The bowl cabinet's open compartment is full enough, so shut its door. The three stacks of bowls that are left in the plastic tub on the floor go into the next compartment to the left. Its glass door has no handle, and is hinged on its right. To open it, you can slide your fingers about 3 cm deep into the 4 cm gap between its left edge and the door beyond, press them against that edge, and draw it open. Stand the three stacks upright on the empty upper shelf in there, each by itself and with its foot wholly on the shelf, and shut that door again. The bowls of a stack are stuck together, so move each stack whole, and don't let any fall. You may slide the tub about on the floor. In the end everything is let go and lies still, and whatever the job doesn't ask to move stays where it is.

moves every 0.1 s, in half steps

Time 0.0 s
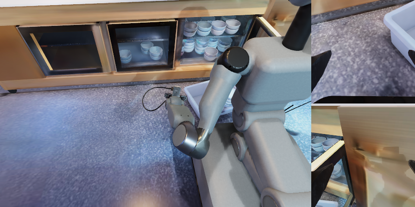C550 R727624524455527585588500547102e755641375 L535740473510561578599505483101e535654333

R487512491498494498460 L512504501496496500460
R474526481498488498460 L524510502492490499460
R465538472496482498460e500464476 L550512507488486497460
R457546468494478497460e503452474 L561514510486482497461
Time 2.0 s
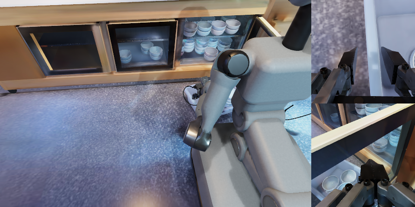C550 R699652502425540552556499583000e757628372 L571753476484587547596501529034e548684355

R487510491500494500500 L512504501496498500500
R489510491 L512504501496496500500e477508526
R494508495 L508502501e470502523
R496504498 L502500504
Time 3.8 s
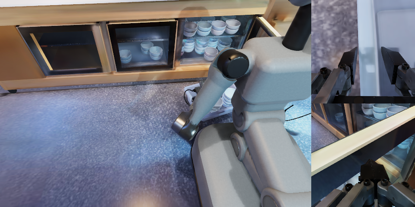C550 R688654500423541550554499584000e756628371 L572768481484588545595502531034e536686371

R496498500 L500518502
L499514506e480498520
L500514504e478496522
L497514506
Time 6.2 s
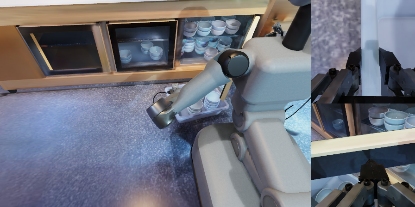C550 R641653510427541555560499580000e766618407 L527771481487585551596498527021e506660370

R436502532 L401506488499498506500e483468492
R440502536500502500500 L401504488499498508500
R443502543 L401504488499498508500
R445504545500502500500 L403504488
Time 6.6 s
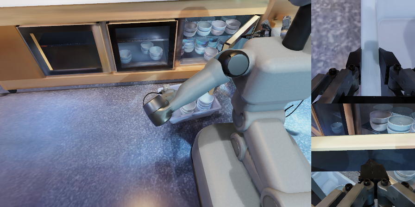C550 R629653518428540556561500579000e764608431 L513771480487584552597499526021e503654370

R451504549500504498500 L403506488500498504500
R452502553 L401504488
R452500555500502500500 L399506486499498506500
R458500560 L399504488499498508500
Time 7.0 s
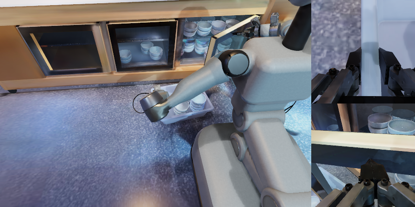C550 R619653528429541557562500578000e756602450 L498771480487583554597499525021e500649371

R462500562500504500500 L401504486499498506500
R465500567 L401504486
R467498569502504500500e460500558 L399504486499498506500e498494502
R471498571e461504552 L399502488499498506500e500500502
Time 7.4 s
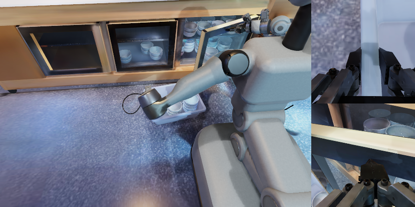C550 R611654540430541558564500577000e747600463 L484771479488582555597499524021e498647372

R473498572500506500500 L399504486499498506500
R476500574 L399502486499498506500
R478498574502504500500 L399502486499498506500
R484500577 L399502486499498506500
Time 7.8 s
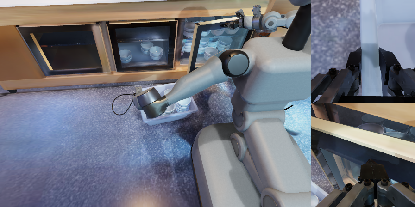C550 R605654554431541560566499575000e739599471 L469771479488582556597499522021e497647374

R486500577500504500500 L401502488499498506500
R494498564 L401502488499496506500
R497498548500504500500 L401500486499496506500
R499500534 L401500486499498506500
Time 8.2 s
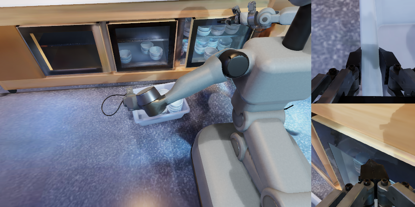C550 R604653565433541561567499574000e734599476 L454771478488581558598499521021e497649378

R497500526 L403500488
R498500516 L403500486500496504500
R501500506 L401500486502496504500
R505490490 L407500485499496506500
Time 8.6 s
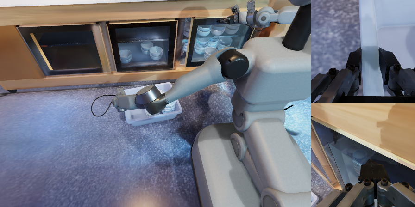C550 R603653566433542561567500574000e734599477 L439771478489580559598499520021e498654384

R511478475 L411500483499494506500
R513464453 L447490483
R514458441 L480480482
R510460443 L503478488
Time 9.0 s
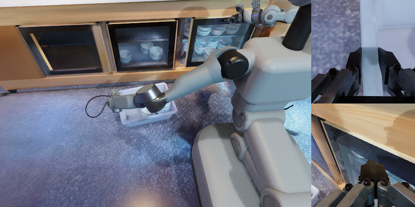C550 R606647558433542562568500574000e738597472 L432769475485580559597502523021e498653386

R506468456 L507468493
R505476466 L509462493
R507482475 L507462493
R506484479 L511472493
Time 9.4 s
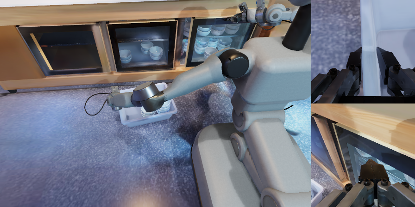C550 R608643551433541561567500574000e742596468 L432762474485579559597502523020e495646382

R503490488 L509484495e499488486
R502494496 L504488496e499494488
L502486498
L502484498
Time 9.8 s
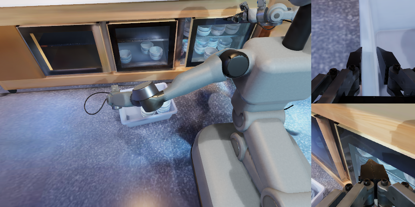C550 R608642550433541561567500574000e743595467 L433759473485580559597502522020e494643379

L502484498
L502486496
L502486496
L500490498
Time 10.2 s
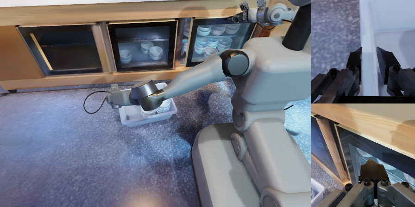C550 R608642550433541562567500574000e743595467 L433756473485580558597502522020e494640378

L502496500
hold
hold
hold
hold
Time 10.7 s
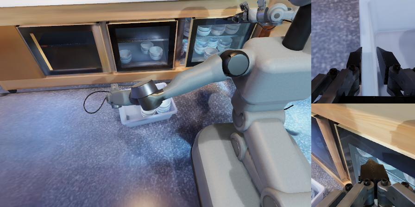C550 R608642550433541562567500574000e743595467 L433756472485580558597502522020e493639378

L499480512502502500540
L498464524506504501540
L498434544514506501540
L499418552516508500540
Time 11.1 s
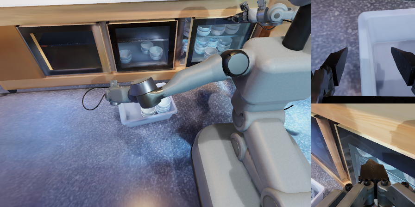C550 R608642550433541562567500574000e743595467 L433746479487576564598501520067e492635378

L500406558518508500540
L498402562520508502527
L500404560520510502512
L498402560520508502500
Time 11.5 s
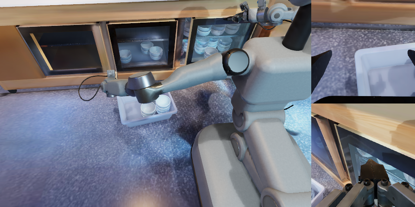C550 R608642550433541562567500574000e743595467 L432727491490566575599499514100e491629379

L498402562518508502500
L500400562518508500500
L496398564520508502500e499502506
L494400562520508502500e499504510
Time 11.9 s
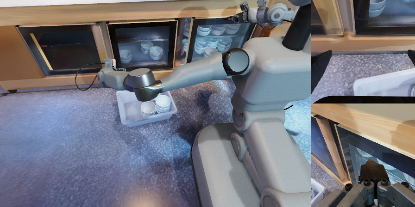C550 R608642550433541562567500574000e743595467 L432707504495555583600499507100e490627381

L494398564522506500500
L492398563522506502500
L494400562520508502500
L494402560518508502500
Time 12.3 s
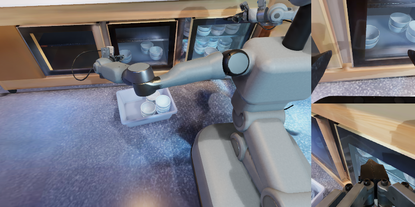C550 R608642550433541562567500574000e743595467 L432686517499542591600498502100e489625386

L492402559518508502500
L492404558520508502500
L490404557520506504500
L492398563522506500500
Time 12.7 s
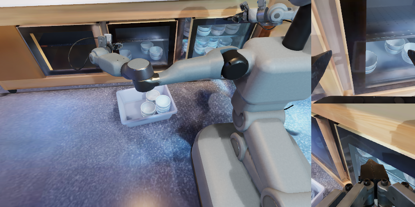C550 R608642550433541562567500574000e743595467 L432668529505531595600500495100e488627393

L495408554518504500500
L490422541516502500500
L496462520508502499500
L495488508
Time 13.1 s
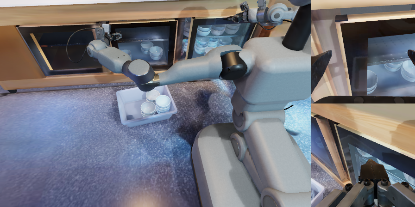C550 R608642550433541562567500574000e743595467 L431656536507522597600501493100e489633400

hold
hold
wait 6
L499500514
L497502526
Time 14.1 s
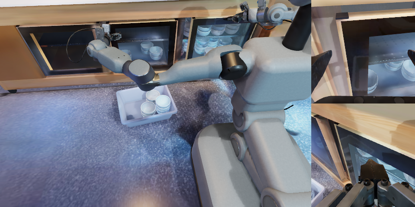C550 R608642550433541562567500574000e743595467 L431657537507523597600500493100e489635402

L496498540
L492494543
L493492546
L492490543
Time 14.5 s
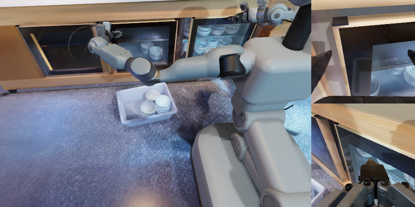C550 R608642550433541562567500574000e743595467 L430658546507523597600501493100e491638413

L494492540
L494492536
L504494522502502500500
L515496512
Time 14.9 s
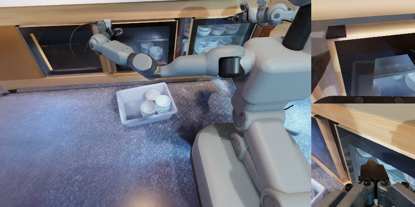C550 R608642550433541562567500574000e743595467 L431657552508523597600500492100e493638421

L519498506500502500500
L527498509500504500500
L522496498500506500500
L522496486502508500500
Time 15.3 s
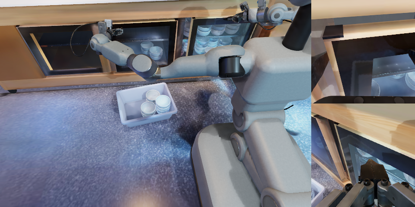C550 R608642550433541562567500574000e743595467 L431657551508523597600500492102e492639418

L523496472502510500500
L524496464500510500500
L527496448500512500500
L530498439502512500500
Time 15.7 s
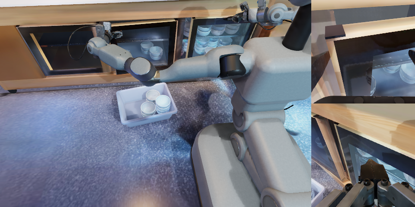C550 R608642550433541562567500574000e743595467 L432657541511523597599500488102e491637409

L530498441502512502500
L532500441500512502500
L534498437500512500500
L534500441500512500500
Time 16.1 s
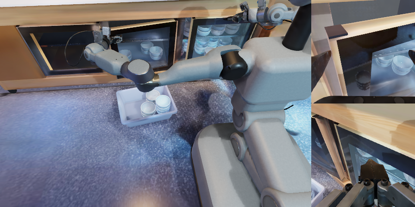C550 R608642550433541562567500574000e743595467 L435657528516522596599500484102e489631396

L536502443498514502500e495452451
L536502439498514502500e499466454
L538500440500512500500
L540500438500512500500
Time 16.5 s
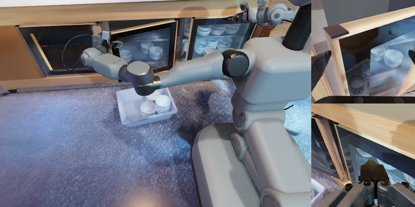C550 R608642550433541562567500574000e743595467 L438657515521523595598501478102e489627386

L540496442500512498500
L539496450500510498500
L517496470502508500500
L495496487
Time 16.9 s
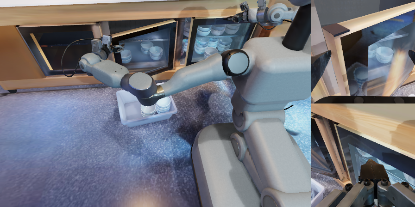C550 R608642550433541562567500574000e743595467 L442657506526522594596500473102e491632380

L478498514
L467500531
L478506540
L488512541
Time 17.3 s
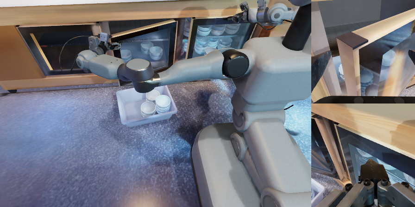C550 R608642550433541562567500574000e743595467 L438657513527522594596500472102e488624389

L511508535
L525494533
L532500499
L529506471498504500500
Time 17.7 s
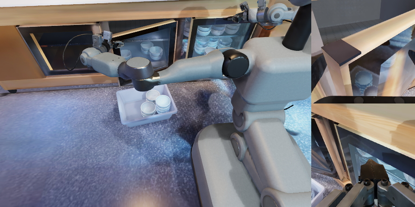C550 R608642550433541562567500574000e743595467 L442658515527523594596501472102e488624388

L528510445496504500500
L532500439498504502500
L538496442
L542494444500506500500
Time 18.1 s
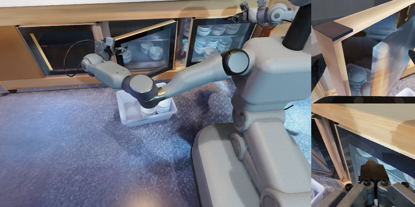C550 R608642550433541562567500574000e743595467 L447661503528526592596500471102e493634375

L544500442500508502500
L544502444498506502500
L546506444498506502500
L550504445498506502500
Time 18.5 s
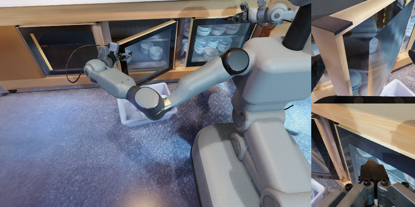C550 R608642550433541562567500574000e743595467 L455662491531528591594500467102e499639364

L550506447498506502500
L551506449498506502500
L553506449498506502500
L555506449496506502500e529490449
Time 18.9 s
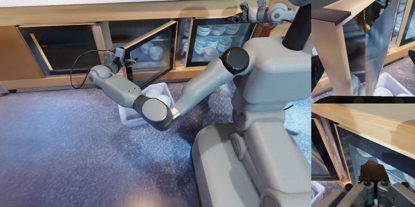C550 R608642550433541562567500574000e743595467 L465664480534530589593500464102e506642354

L555508451496506502500e529482449
L557508453498508504500
L559510454498506502500
L561510456496506502500
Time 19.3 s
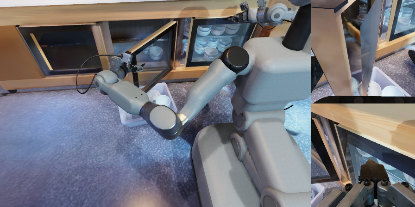C550 R608642550433541562567500574000e743595467 L476667470537533587592500461102e513640344

L563510458496506504500e535480453
L564508460498506504500e535474455
L564508460496506502500
L566510464496508502500
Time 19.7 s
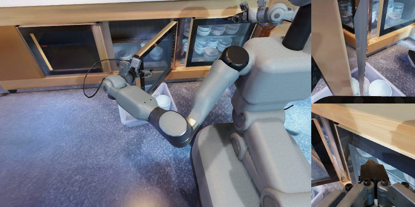C550 R608642550433541562567500574000e743595467 L487669462539536585591500458102e521637335

L568510467496508502500
L568510467498506502500
L569510469498506504500e538466464
L571510471496506504500e534458465
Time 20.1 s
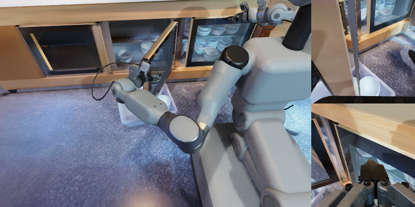C550 R608642550433541562567500574000e743595467 L500671455542538583589501455102e529634328

L573512471494508501500
L575512475496508502500
L574512479498508502500
L574512479498508502500
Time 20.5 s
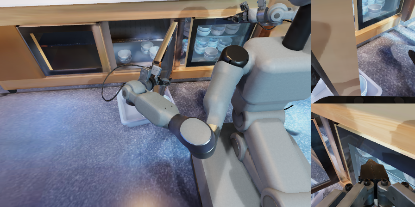C550 R608642550433541562567500574000e743595467 L514674450545541579587501450102e537630323

L574512481496506502500e532464477
L574510485496506502500e532460479
L578512486496508502500
L580512488496508502500
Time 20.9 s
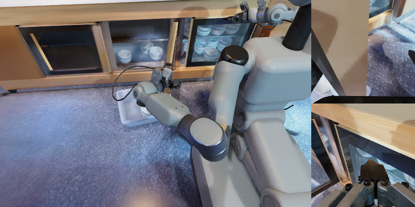C550 R608642550433541562567500574000e743595467 L528677447547544576585501447102e543625319

L579510492496506502500
L579510494498506502500
L579510496498508502500
L579510498496508502500
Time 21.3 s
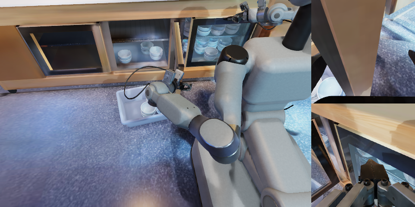C550 R608642550433541562567500574000e743595467 L542680445549547573583501444102e550622316

L574508501496506502500
L568508501498506502500
L530496497
L495484493e492478501
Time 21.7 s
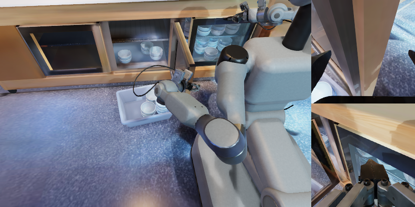C550 R608642550433541562567500574000e743595467 L551680445551548571581501441102e553620315

L463472488e488472501
L449468483
L451472485
L459476488
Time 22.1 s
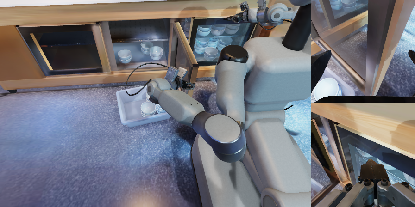C550 R608642550433541562567500574000e743595467 L543674442551549571581501441102e551617315

L477486494
L490496499
hold
hold
hold
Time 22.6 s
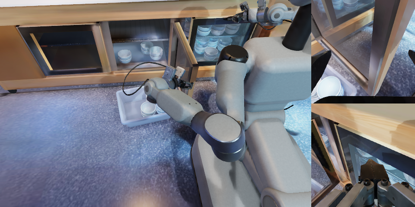C550 R608642550433541562567500574000e743595467 L541673442551549571581501442102e550616316

L485508505500504504460
L469516507499508510460
L451528511498512516460
L442532514498514518460
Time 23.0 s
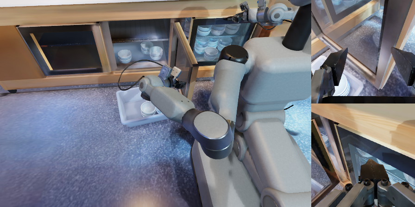C550 R608642550433541562567500574000e743595467 L535678443551554567576507436055e541617319

L438534516498516518463
L436534514498516518475
L436534514498514520490e436490536
L438534514498514520500e440486536
